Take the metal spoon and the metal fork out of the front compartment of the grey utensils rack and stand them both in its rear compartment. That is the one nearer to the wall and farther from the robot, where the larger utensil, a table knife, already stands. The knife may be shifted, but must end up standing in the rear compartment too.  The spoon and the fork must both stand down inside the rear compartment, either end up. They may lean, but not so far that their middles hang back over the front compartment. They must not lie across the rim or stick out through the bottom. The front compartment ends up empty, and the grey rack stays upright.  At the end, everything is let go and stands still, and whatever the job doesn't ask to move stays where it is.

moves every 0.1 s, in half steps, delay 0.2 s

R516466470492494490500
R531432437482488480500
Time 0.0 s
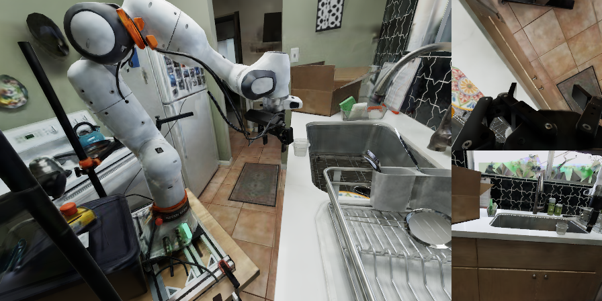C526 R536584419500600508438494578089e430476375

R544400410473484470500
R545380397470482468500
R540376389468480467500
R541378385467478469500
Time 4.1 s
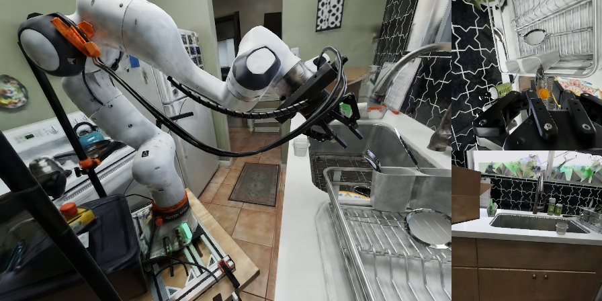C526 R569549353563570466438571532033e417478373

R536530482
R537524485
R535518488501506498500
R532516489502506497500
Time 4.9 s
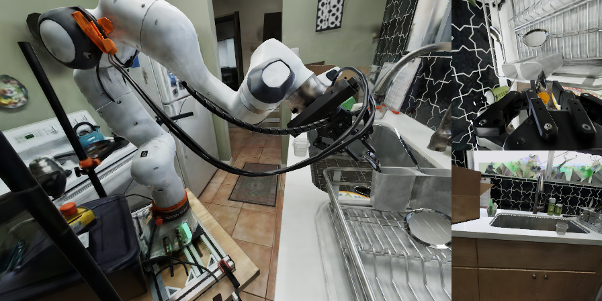C526 R575558349562571466437571531033e427476375

R523508493
R519504495
R515500498
R513496498
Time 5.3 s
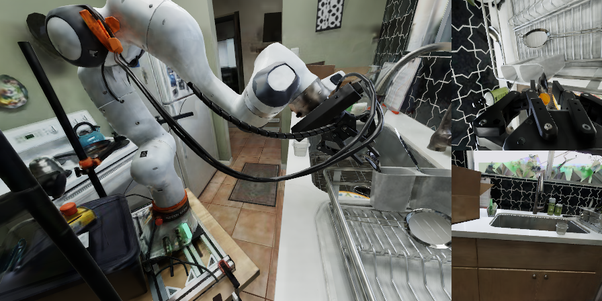C526 R577560348562571466437571532033e430476375

R510496499
R509494501
R509494501
R507496500
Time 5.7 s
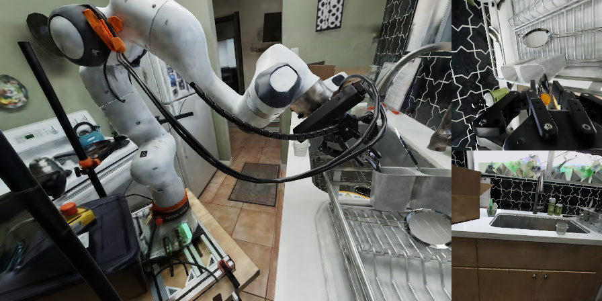C526 R577560348562570466437571532033e431476375

R506498501
hold
hold
hold
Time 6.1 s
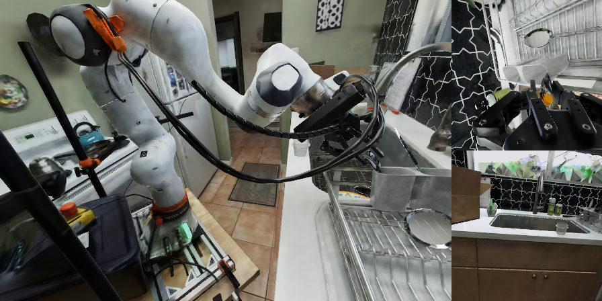C526 R578559348563570465439571534033e432476375

R500500504
hold
hold
hold
hold
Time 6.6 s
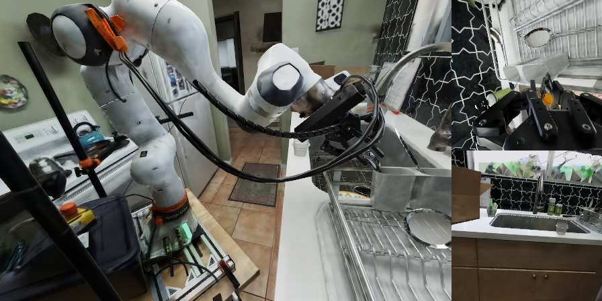C526 R579559348563570466439572534033e432476375

hold
R498500499499500502467
R498500499499500502467
R498500499499500502469
R498500499499500502480
R498500499499500502490
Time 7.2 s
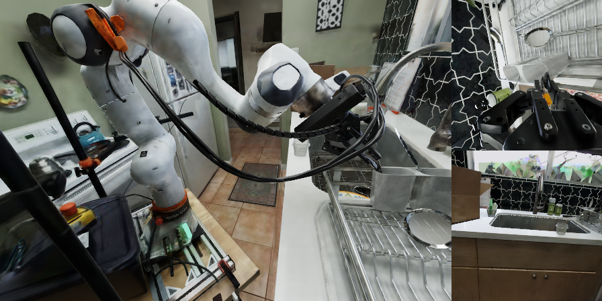C526 R579559348563570466439572534011e432476375

R497500501499500502491
R496502500499500502492
R496502500499500502492
R496502500
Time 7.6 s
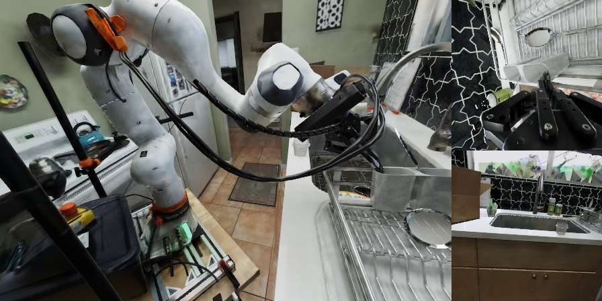C526 R579559348563570465439572533009e432476375

R496502500
R497502498
R497502498
R501462494501490505492
R501458494503490506492
R506416490505482512492
R510384487508476514492
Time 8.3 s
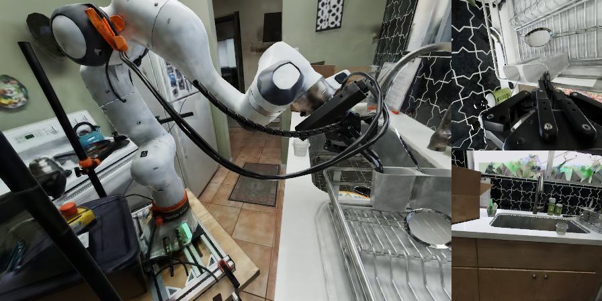C526 R579558348561572467436570532008e431476374

R514356485509470517492
R516340484510466518492
R519338483510464518492
R519382488507474511492
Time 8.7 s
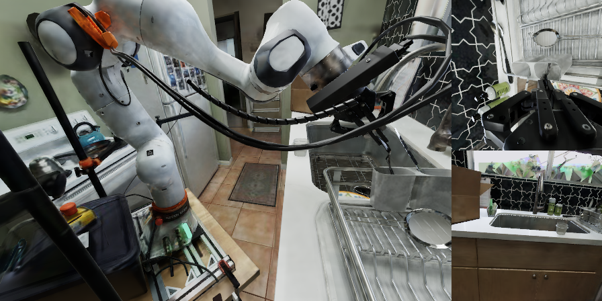C526 R579542346557579477426561526008e427477369

R519426491504484505492
R519466495500494500492
R516488496
R516490496
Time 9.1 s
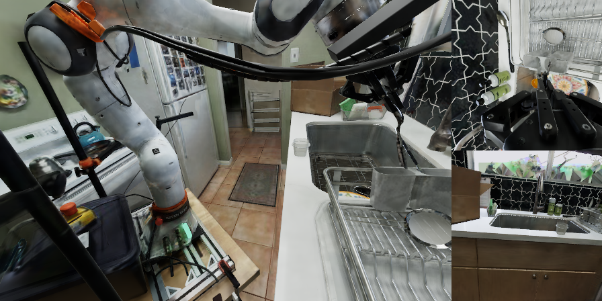C526 R580528345554583485420556520008e426478366

R516490493
R514488492
R513490494
R509492496
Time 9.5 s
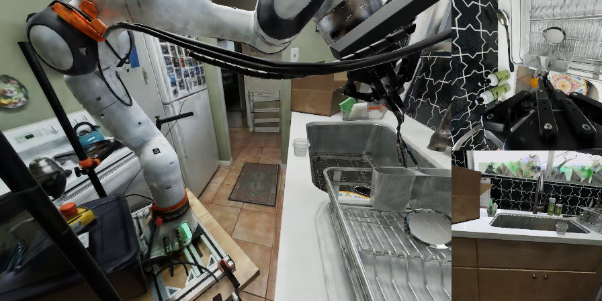C526 R581528345554583485419556520008e427478366

R505496499
R504498500
hold
hold
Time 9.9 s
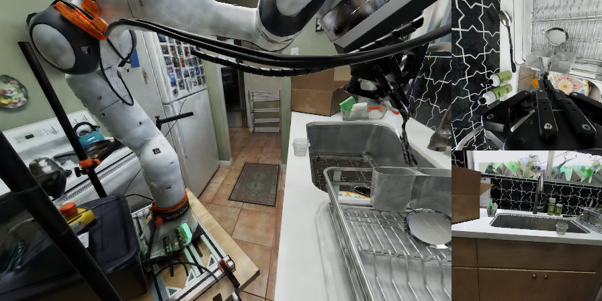C526 R582527344554583485420556520008e428477366

hold
hold
hold
hold
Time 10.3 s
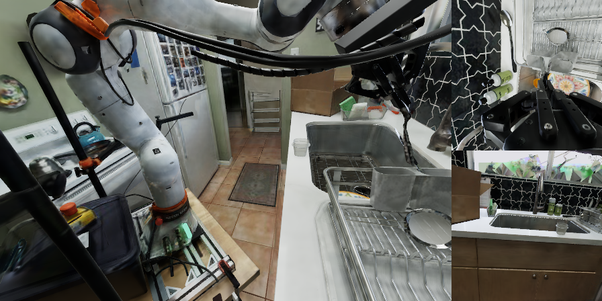C526 R582527344555582485420557520008e429477366

R527502497
R557500494502500501492
R579500489
R594512483
R598528479
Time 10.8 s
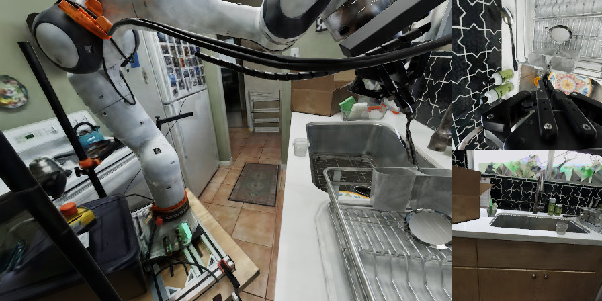C526 R586527344555582488420557521008e433477368

R583532482494502503492
R558552481493502500492
R534568483493502496492
R514570485494502494492
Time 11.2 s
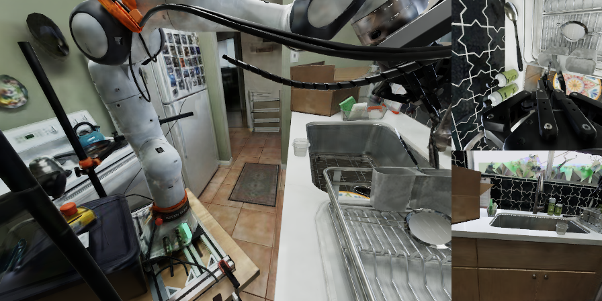C526 R598532342555582487420557520008e445477373

R500574488
R491570492500500496492
R489562496
R490550497500498496492
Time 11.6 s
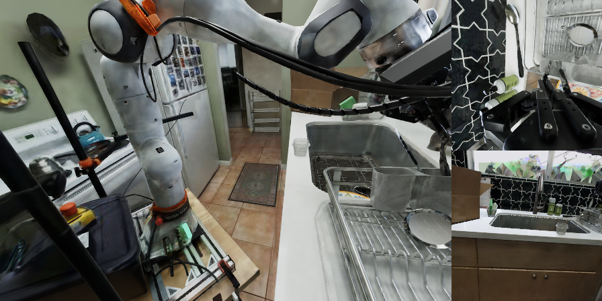C526 R601542340557580484422559519008e450478376

R489542498
R491536499
R491532499
R491528499501500498492
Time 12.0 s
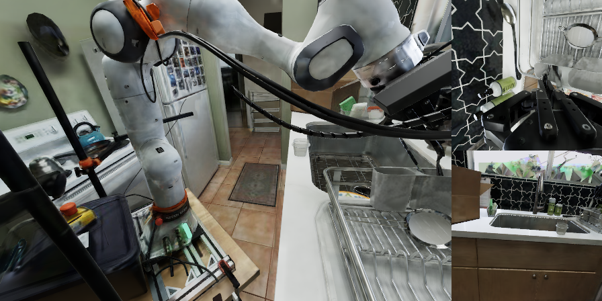C526 R600548339559579484423561519008e451478377

R492528498
R493528500
R491530499501500498492
R491526499
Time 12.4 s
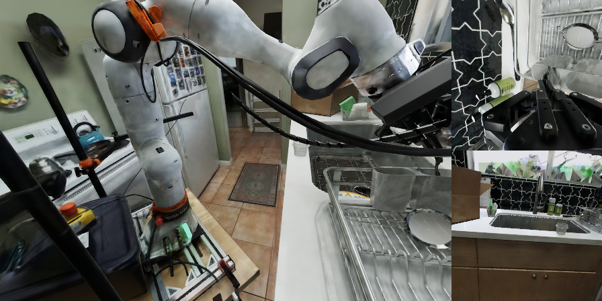C526 R600551339560578484424562519008e451478377

R490522501
R490516501
R491512504
R492510502
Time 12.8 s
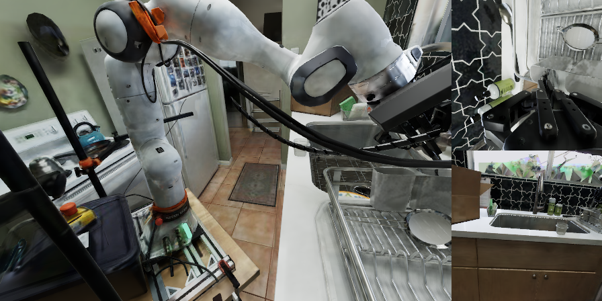C526 R600553338561578483425563519008e452478377

R492510502
R492510502
R494506503
R495502501
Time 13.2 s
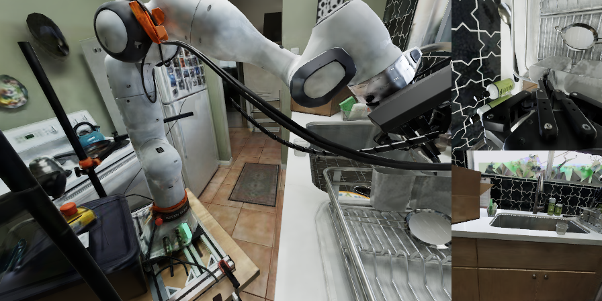C526 R600554339560578484424563519008e452478377

hold
R497496501
R499496502
R498496503
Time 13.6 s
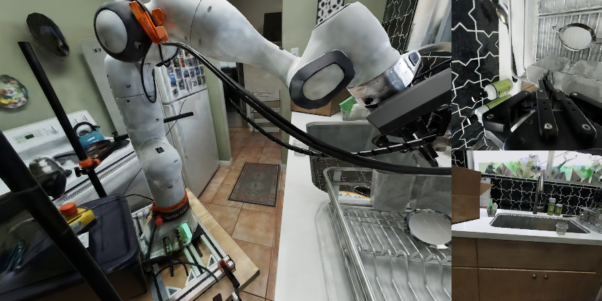C526 R599555338560578484424562519008e452478377

R500496504
R498496503
hold
hold
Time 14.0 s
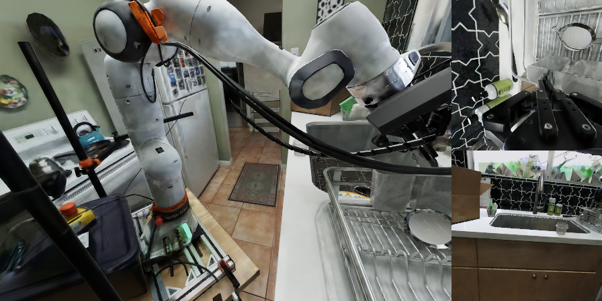C526 R599554339560578484424562519008e451478377

hold
hold
hold
hold
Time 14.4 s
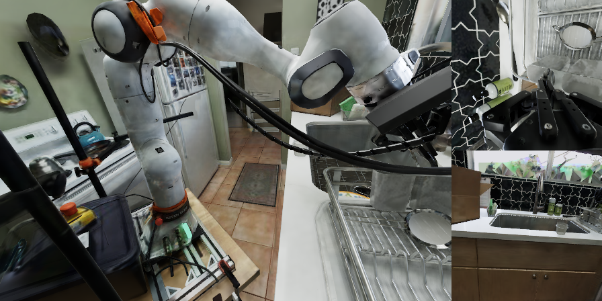C526 R599554339561578484425563519008e451478377

R500502500499500502527
R500502500499500502527
R500502500499500502527
R501502498499500502517
R499502497499500502507
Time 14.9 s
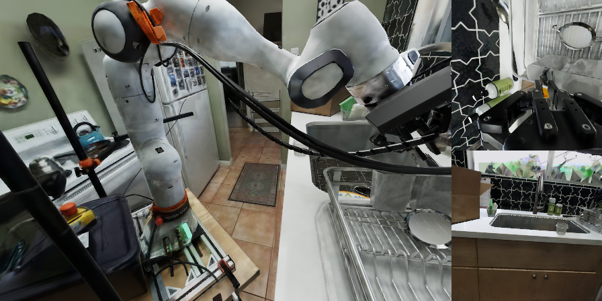C526 R599554339561578484424563519029e451478377

hold
hold
hold
hold
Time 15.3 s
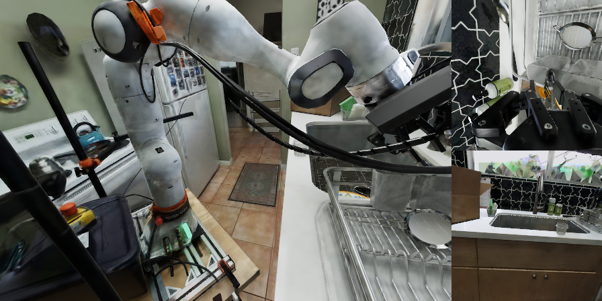C526 R599554339561578484424563519036e451478377

hold
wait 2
R489456503503500511500
R476414505506500522500
R467370508508502530500
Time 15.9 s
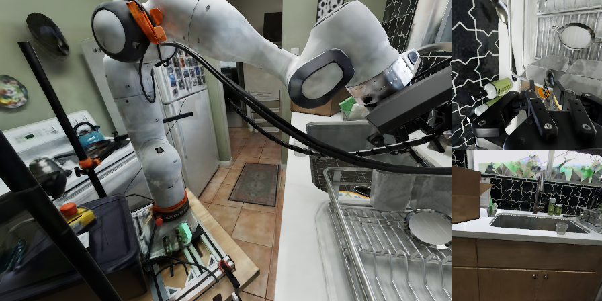C526 R598555339559579484423561518036e450478376

R463342511511504532500
R473380510510504522500
R488430509506504513500
R500478507501504505500
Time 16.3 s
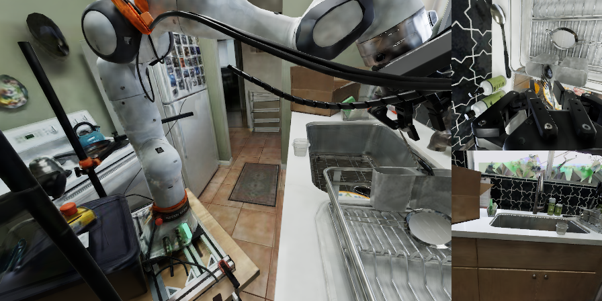C526 R593536339546588488414547520036e447477375

R508504510
R511506509
R511504509
R510500506
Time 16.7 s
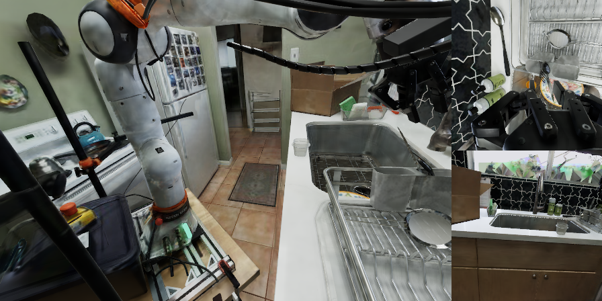C526 R591533339543589488413545520036e447477374

R507498504
R505496503
hold
hold
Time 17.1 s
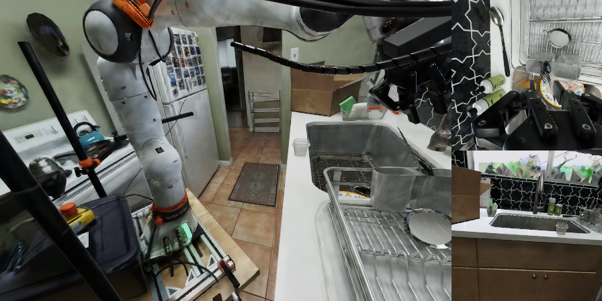C526 R593533340543589487413545521036e448477375

hold
hold
hold
hold
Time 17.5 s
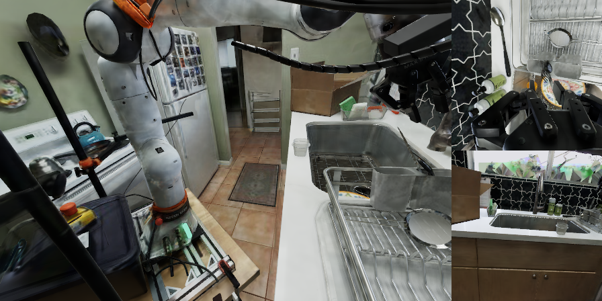C526 R593533340543589487413545521036e448477375

hold
hold
hold
hold
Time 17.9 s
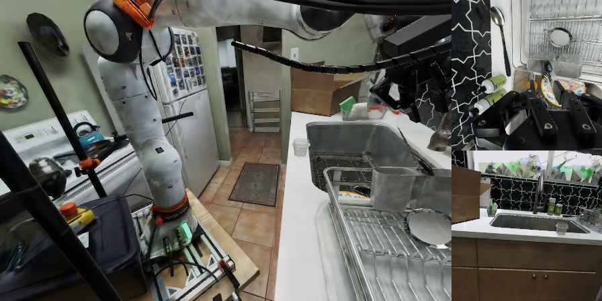C526 R593533340543589488413545522036e448477375

hold
hold
hold
hold
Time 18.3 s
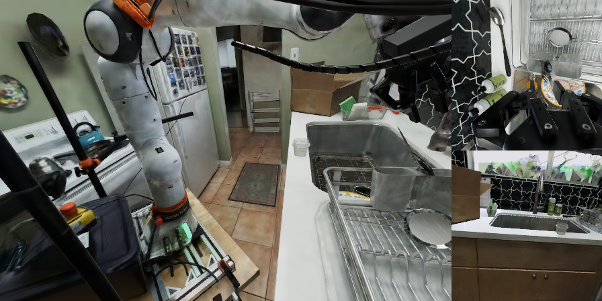C526 R593533340543589488413545522036e448477375

hold
hold
hold
hold
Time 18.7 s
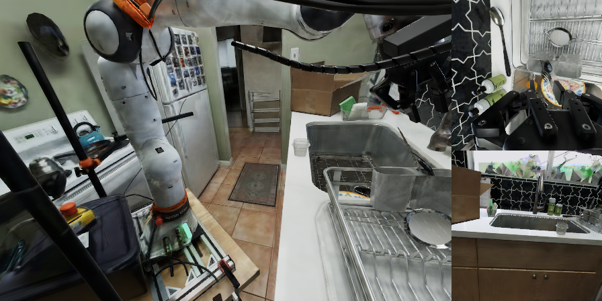C526 R593533340543589488413545522036e448477375

done
